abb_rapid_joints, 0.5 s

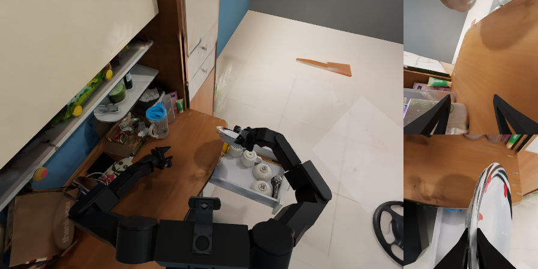R joints -57 39 49 -84 -61 43 59, 519 -136 201, 31 60 -74, 95 -27 18, 10. L joints 29 -50 -47 94 -10 -15 1, 495 206 94, 73 -60 -34, -52 -16 -84, 55. Camera -141 -5 1199, 57 4 -82, 7 -100 0
T_ROB_R: MoveAbsJ [-57.3,38.9,49.4,-83.5,-61.4,42.6,58.5], vmax, fine, tool0;
T_ROB_R: g_MoveTo 10.3;
T_ROB_L: MoveAbsJ [28.6,-49.9,-46.8,94.4,-10.5,-14.9,1.1], vmax, fine, tool0;
T_ROB_L: g_MoveTo 55.3;

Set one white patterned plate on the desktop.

T_ROB_R: MoveAbsJ [-58.7,32.6,47.8,-78.9,-34.1,58.6,35.1], vmax, fine, tool0;
T_ROB_R: g_MoveTo 0.0;
T_ROB_L: MoveAbsJ [33.7,-49.6,-50.3,87.6,-19.9,-15.2,14.4], vmax, fine, tool0;
T_ROB_L: g_MoveTo 45.3;
